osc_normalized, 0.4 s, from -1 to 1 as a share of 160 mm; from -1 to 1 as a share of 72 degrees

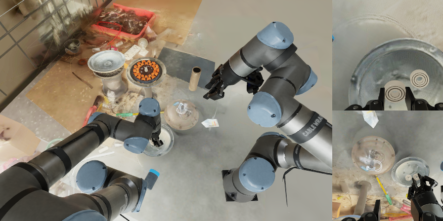R 272 -126 363, 11 39 -91, -97 26 0, 45. L 200 88 63, 0 -1 -100, 85 53 -1, 31. Camera -181 44 973, 52 -2 -85, -1 -100 1

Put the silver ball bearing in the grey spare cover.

[0.000, 0.000, 0.000, 0.000, 0.000, 0.000, -0.03, -0.002, 0.003, -0.043, 0.004, 0.001, 0.000, -0.02]
